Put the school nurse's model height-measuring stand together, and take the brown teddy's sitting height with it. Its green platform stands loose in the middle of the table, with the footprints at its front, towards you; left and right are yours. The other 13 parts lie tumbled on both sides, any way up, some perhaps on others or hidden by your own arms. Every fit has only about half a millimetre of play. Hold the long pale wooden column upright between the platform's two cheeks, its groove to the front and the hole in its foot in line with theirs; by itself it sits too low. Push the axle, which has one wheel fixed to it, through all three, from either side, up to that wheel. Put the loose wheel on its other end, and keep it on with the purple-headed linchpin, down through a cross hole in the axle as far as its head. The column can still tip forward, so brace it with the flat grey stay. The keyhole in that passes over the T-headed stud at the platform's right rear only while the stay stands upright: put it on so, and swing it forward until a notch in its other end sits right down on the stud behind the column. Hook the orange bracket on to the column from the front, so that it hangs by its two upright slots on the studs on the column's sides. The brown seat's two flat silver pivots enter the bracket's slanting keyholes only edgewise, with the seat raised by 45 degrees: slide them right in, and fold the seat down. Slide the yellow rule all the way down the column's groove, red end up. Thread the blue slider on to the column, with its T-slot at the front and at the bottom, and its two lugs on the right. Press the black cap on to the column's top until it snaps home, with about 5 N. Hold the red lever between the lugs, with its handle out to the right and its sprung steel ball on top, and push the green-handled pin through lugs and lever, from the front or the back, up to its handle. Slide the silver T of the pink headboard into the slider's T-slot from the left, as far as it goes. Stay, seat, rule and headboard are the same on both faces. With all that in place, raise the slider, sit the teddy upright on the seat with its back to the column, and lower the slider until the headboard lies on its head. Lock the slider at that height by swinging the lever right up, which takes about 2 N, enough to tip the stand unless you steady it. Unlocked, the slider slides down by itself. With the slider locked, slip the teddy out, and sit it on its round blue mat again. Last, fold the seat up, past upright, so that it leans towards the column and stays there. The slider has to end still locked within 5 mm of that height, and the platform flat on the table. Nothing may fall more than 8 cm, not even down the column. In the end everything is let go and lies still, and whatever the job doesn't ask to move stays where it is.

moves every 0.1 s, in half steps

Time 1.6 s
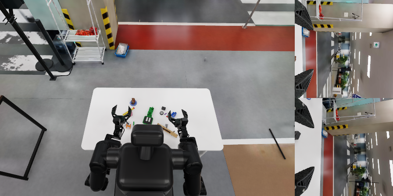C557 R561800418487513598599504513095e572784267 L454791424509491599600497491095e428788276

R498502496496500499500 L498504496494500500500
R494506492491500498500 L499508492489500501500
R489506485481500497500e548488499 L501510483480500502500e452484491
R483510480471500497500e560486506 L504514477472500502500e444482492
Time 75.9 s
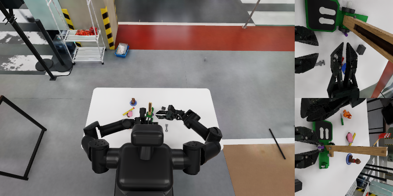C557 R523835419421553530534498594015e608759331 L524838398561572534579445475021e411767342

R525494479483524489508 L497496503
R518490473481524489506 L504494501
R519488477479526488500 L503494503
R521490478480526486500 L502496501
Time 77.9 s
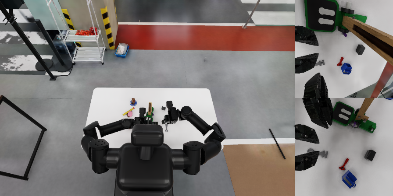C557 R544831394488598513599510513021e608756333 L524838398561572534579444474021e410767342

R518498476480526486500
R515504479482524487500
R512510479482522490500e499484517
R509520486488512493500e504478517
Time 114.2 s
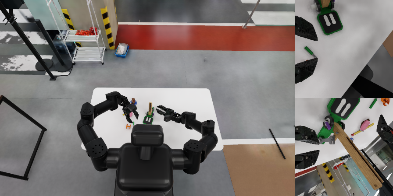C557 R525834436429534561518425563017e601756342 L477831399534587465430499429048e408740359

L483496496512534502500
L483496496512536502500
L480496499512534505500
L478496498513534506500
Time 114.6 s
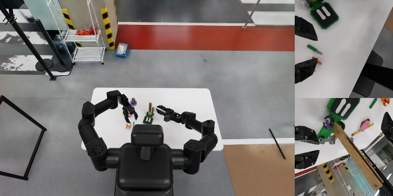C557 R525834436429534561518425563017e601756342 L473831398524591465414503449048e410739360

L481496497513536503500
L483496496513536503500
L481496497512536505500
L483494496513536503500
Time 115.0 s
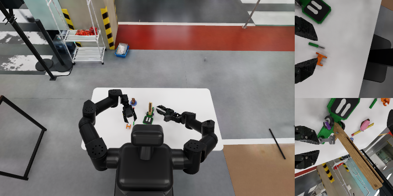C557 R525834436429534561518425563017e601756342 L469830396512594469404504474048e411737362

L481496497513536503500
L481494495513536503500
L483494496512536505500
L484494494512536505500
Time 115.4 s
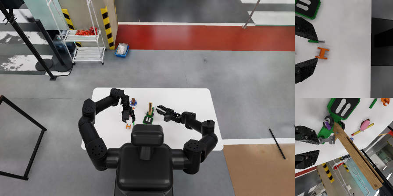C557 R525834436429534561518425563017e601756342 L465829395502597476400502500048e411735362

L485500496512534502500e497502497
L487504494510532501500e494506495
L492516494506518500500
L501522493503508500500
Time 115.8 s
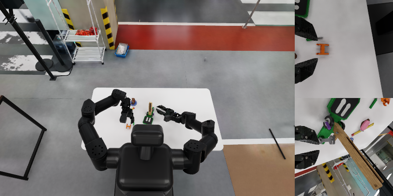C557 R525834436429534561518425563017e601756342 L462831395497598482402501517048e411736362

L500524494
L501518496
L500514497500502500500
L500514497
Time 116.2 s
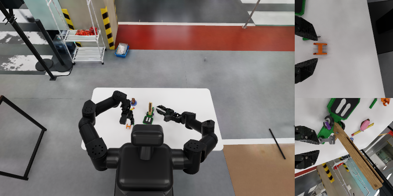C557 R525834436429534561518425563017e601756342 L462835394497598482402500519048e411737361

L501516498
L500516500
L500510500
L502504501
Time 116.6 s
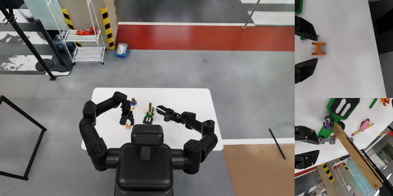C557 R525834436429534561518425563017e601756342 L462838393497598482402500519048e412738361

hold
hold
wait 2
L501510498
L501520498
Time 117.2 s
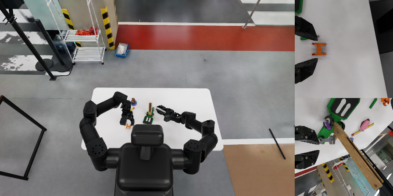C557 R525834436429534561518425563017e601756342 L462838394497598482402500519048e412739361

L501516498
L501514498
L500514500500502500500
L501516498
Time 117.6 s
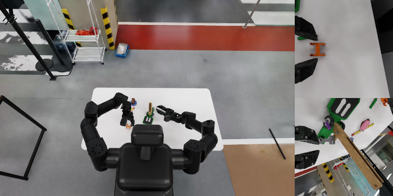C557 R525834436429534561518425563017e601756342 L462842393497598482402501520048e414740361

L500510500
L498510499
L498510499
L500510497
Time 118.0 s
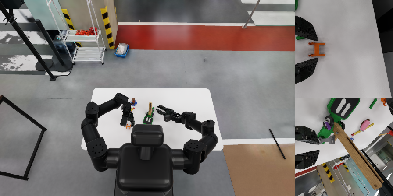C557 R525834436429534561518425563017e601756342 L462844393497598482402501520048e415741361

L500510497
L498506499
hold
L500502500500500500460
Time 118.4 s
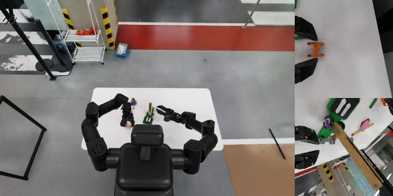C557 R525834436429534561518425563017e601756342 L462845393497598482402501520048e415742361

L500502500500500500460
L498500499500500500460
L498500499500500500463
L498500499500500500463
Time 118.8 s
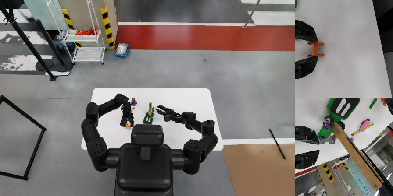C557 R525834436429534561518425563017e601756342 L462845393497598482402501520037e414742361

L500500500500500500463
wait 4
L500486503
L499470504
L502454507501496498490
L506446505500492497490
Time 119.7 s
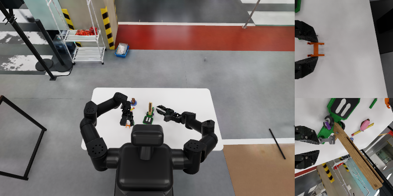C557 R525834436429534561518425563017e601756342 L462839393498598482402501518037e412740361

L513464506500480494490
L519484508499472492490
L520496504498466490490
L522496505497464487490
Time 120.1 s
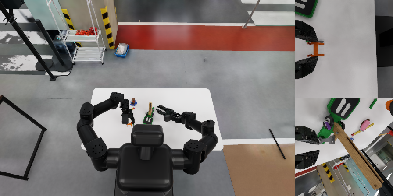C557 R525834436429534561518425563017e601756342 L466835395507598481400507497037e407739359

L522496505497464487490
L525496505496464489490
L526496503496464489490
L523494506497464487490
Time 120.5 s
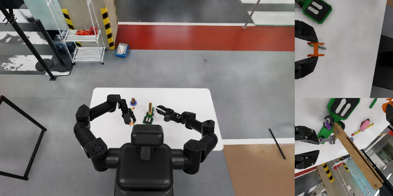C557 R525834436429534561518425563017e601756342 L470835396520597483406514470037e402740355

L522494505497464487490
L523494506497464487490
L525494505497464487490
L522494505496464489490
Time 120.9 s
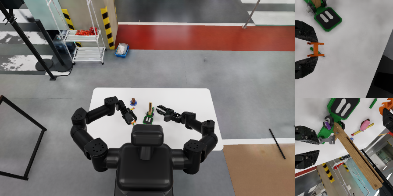C557 R525834436429534561518425563017e601756342 L474834398532594489419521445037e397742350

L523496504496464489490e481520473
L523496506497464487490e483520473
L526494503496464486490
L522494505497464487490
